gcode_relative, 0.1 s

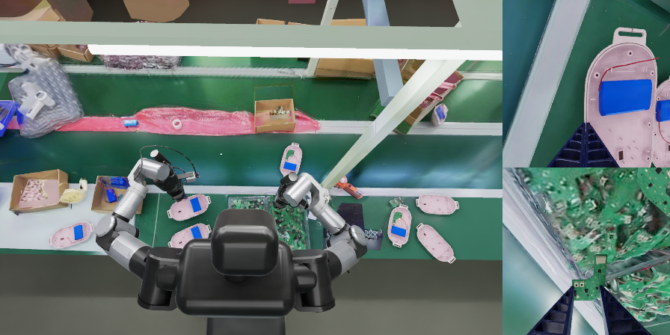R 323 -153 80, 8 17 -98, -92 39 0, 30. L 331 268 68, -15 -33 -93, -90 -35 27, 3. Camera 5 -35 1334, 36 0 -93, 1 -100 1

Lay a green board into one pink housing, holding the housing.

T1 G91 G1 X8.8 Y6.0 Z1.8 A0.2 B0.2 C-1.5 S24.2
T2 G91 G1 X10.6 Y-22.7 Z2.0 A0.3 B-0.1 C3.6 S0.0
